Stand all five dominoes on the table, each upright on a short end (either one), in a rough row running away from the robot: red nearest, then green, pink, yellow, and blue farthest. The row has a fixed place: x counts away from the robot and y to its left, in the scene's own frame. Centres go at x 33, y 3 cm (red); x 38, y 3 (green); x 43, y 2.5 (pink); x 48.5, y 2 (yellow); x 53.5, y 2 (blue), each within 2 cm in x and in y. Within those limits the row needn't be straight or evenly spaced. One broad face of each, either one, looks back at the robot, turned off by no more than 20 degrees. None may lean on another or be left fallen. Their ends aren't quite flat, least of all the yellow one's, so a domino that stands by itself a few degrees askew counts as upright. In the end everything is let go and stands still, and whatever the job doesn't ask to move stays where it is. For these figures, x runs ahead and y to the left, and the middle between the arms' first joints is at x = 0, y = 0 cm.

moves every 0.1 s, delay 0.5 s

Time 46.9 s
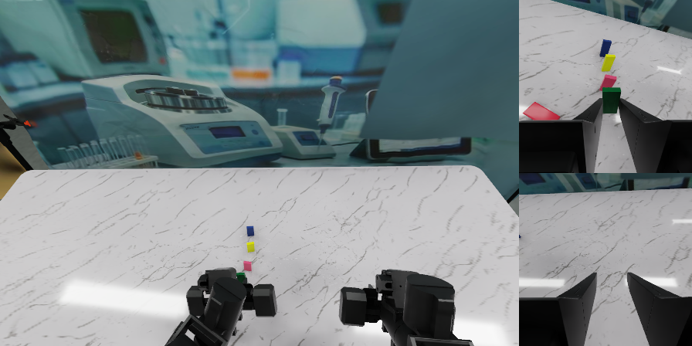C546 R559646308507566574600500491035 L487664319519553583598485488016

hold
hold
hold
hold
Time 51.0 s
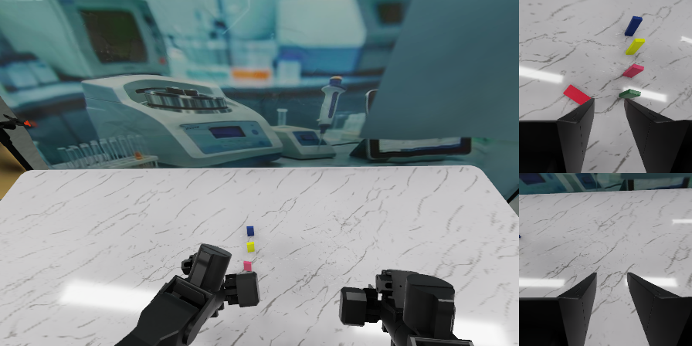C546 R559646308507566574600500491035 L473660317512589544597480514035

L495509501468476489500
L499506500477483492500
L500504499485489494500
L501502500494495497500
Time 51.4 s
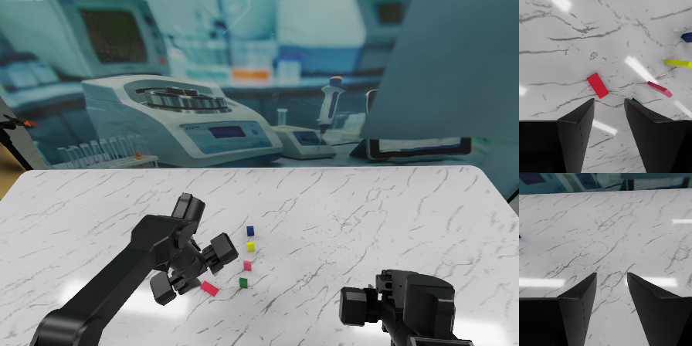C546 R559646308507566574600500491035 L465663320522598500578483560035

L500500500498498499500
hold
hold
hold
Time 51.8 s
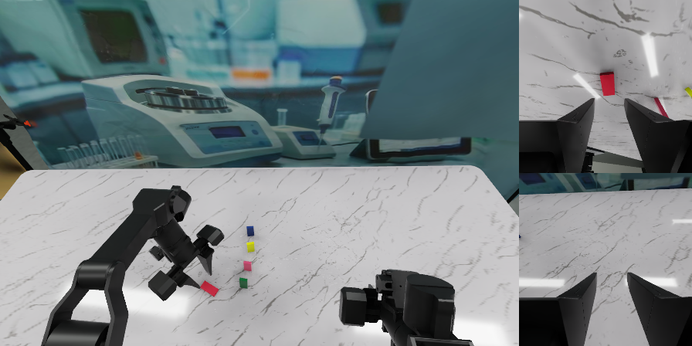C546 R559646308507566574600500491035 L463667320537589474559499581035

hold
L501507499
L502515499
L502518498
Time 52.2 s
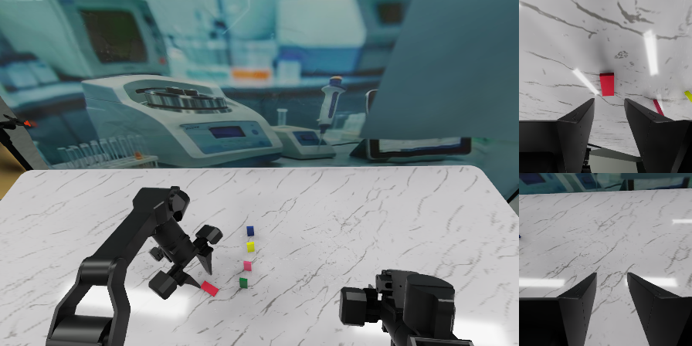C546 R559646308507566574600500491035 L464667320537589474558500582035

L502517499
L501513499
L501510500
L501505499499500500478
L500502500500500500478
L500501500500500500490
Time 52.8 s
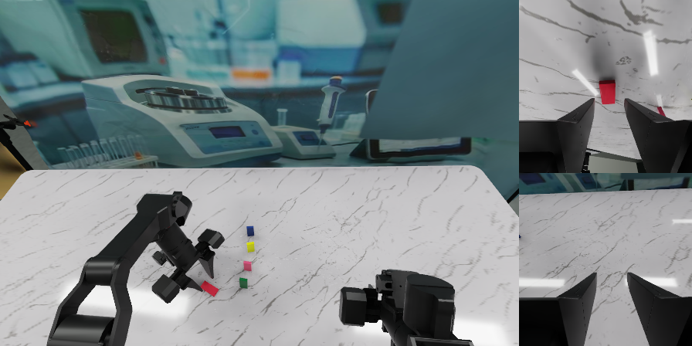C546 R559646308507566574600500491035 L464673319537589474558499581035

hold
hold
hold
hold
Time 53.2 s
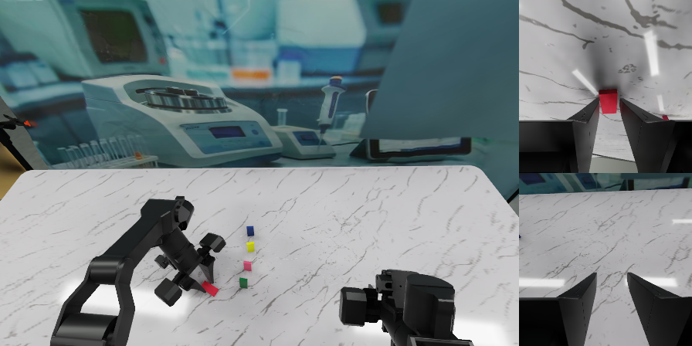C546 R559646308507566574600500491035 L464675319537589474558500581016

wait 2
L501496500500500500494
L501492499500500500494
L504488497504504502494
L505485495508507503504
L509483492517515506500
L511483491526522508500
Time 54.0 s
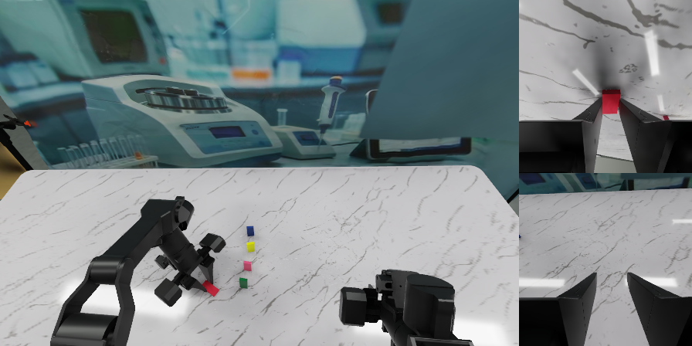C546 R559646308507566574600500491035 L464675319537589474558500581017

L515484488532527511500
L517485487536529512500
L520487486538528513500
L522488485539528512500
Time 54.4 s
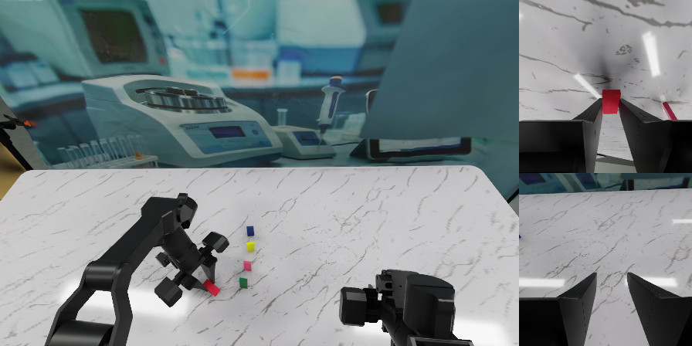C546 R559646308507566574600500491035 L467668316529594483569491572016

L522495486538525511500
L523500486537523510500
L519508492536517508500
L514514496535513507500
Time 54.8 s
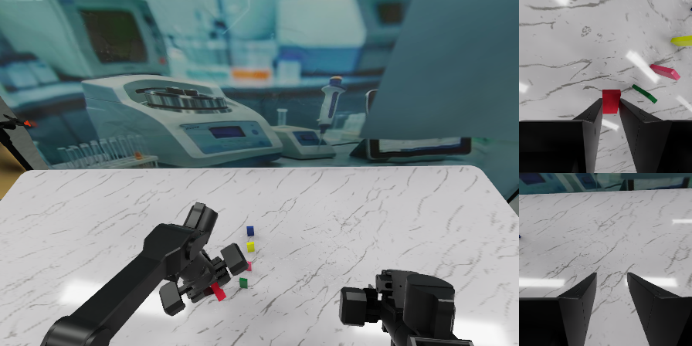C546 R559646308507566574600500491035 L475662312515596524593478530016

L507515500531508505500
L504511503528504503500
L501508502519501502500
L500505501512500502500
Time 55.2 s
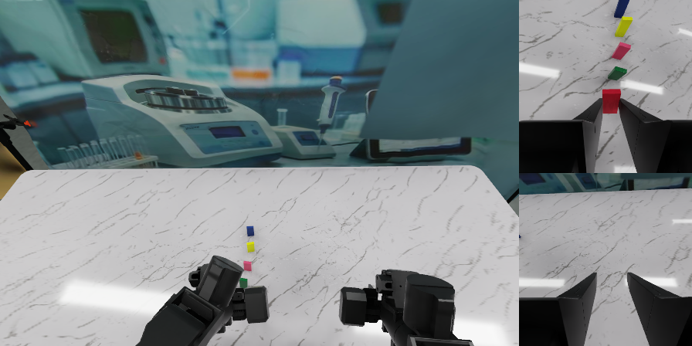C546 R559646308507566574600500491035 L484662307517575564598485490016

L501501501506500501500
hold
hold
hold
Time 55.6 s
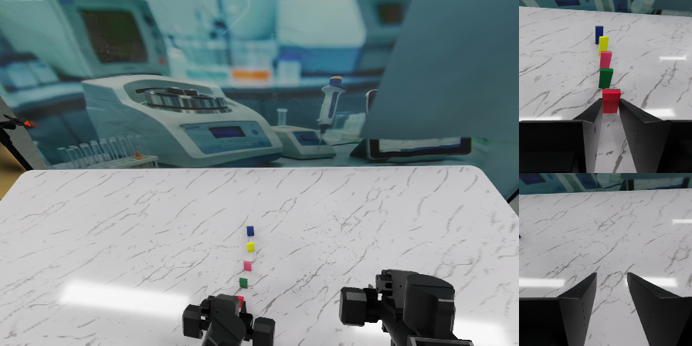C546 R559646308507566574600500491035 L486665308519551584598494481016

hold
hold
hold
L500503500
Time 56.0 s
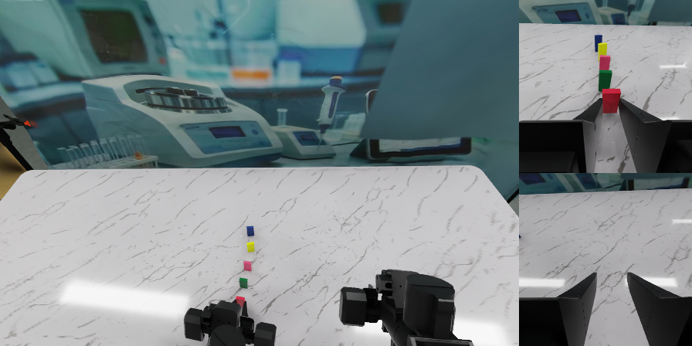C546 R559646308507566574600500491035 L486666308519548586598496481016

L499506500502499500500
L499507499
L499505500502499500500
L500504500
L500503500
L499501500500500500521
L500501499500500500521
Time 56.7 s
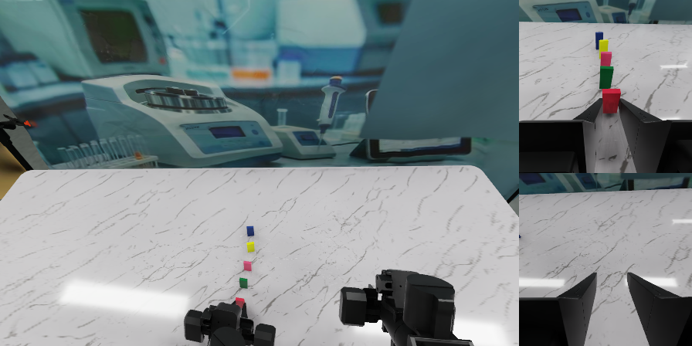C546 R559646308507566574600500491035 L485668308518546587598496482016

L500502499500501500513
hold
hold
hold
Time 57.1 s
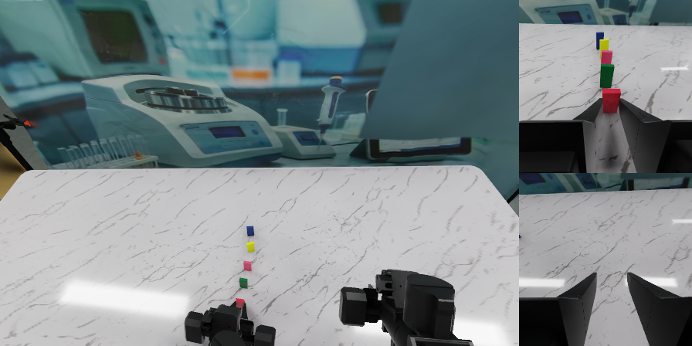C546 R559646308507566574600500491035 L485669308518545587598497482031

hold
L499493496
L497486491
L487472483498500502500
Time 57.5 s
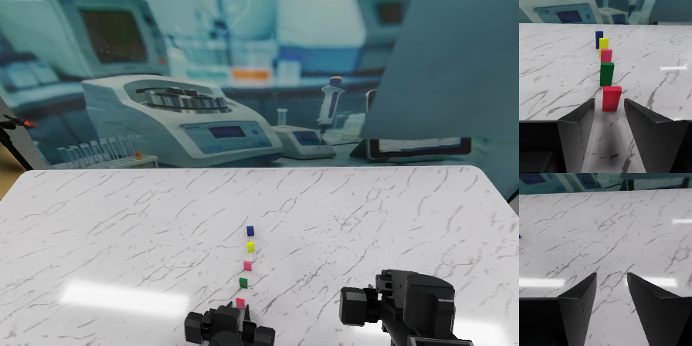C546 R559646308507566574600500491035 L485670308518545587598497481034

L477461477496500504500
L467458478495497504500
L461460482495493504500
L469471490496493503500
L478483495497495502500
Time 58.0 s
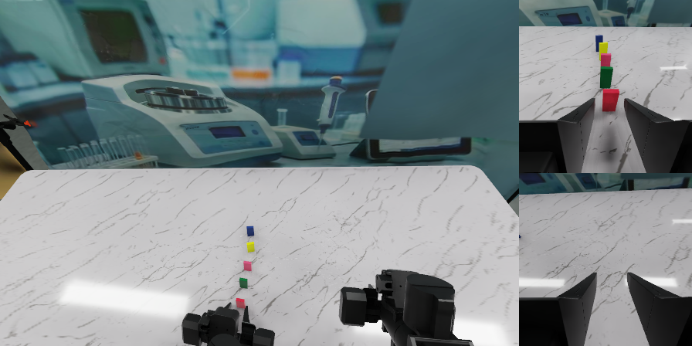C546 R559646308507566574600500491035 L482661303518546587598498481034

L490492499
L497497500
hold
hold
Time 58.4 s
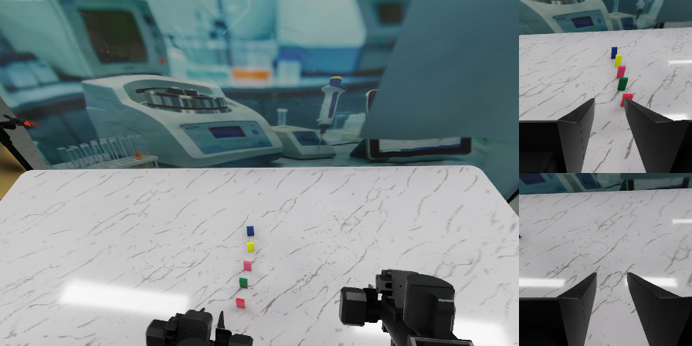C546 R559646308507566574600500491035 L469648297508553584599503488034

hold
hold
hold
hold
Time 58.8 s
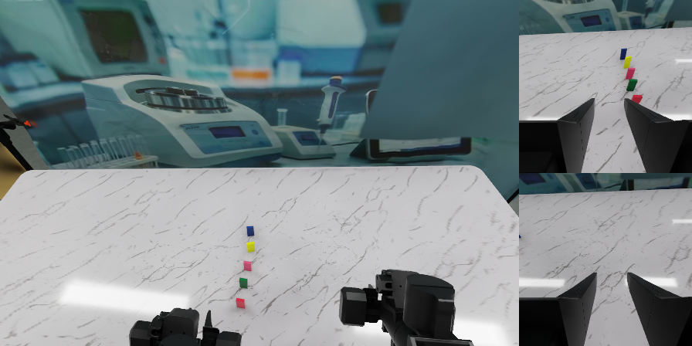C546 R559646308507566574600500491035 L468646297507554584599502490034

hold
hold
hold
hold
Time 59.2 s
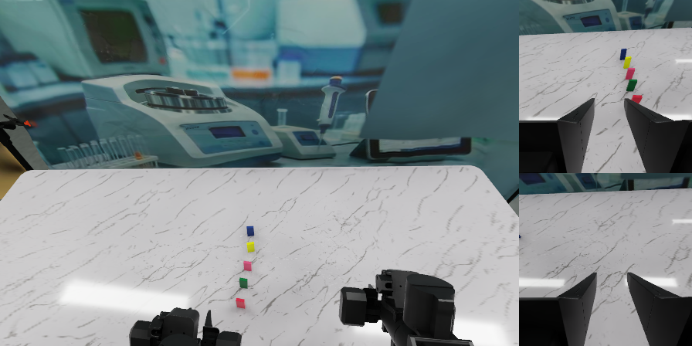C546 R559646308507566574600500491035 L468646297507553584599502490034

hold
hold
hold
hold
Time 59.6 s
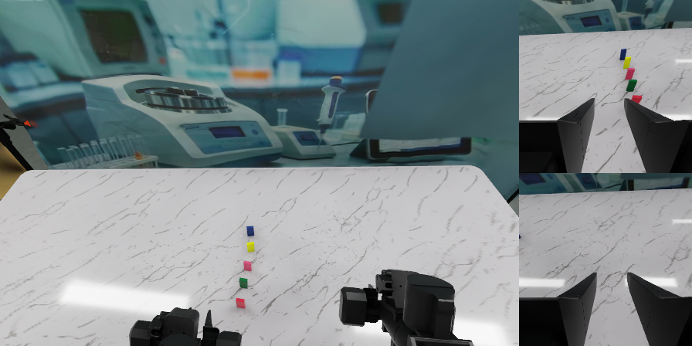C546 R559646308507566574600500491035 L468646297507553584599502490034

done
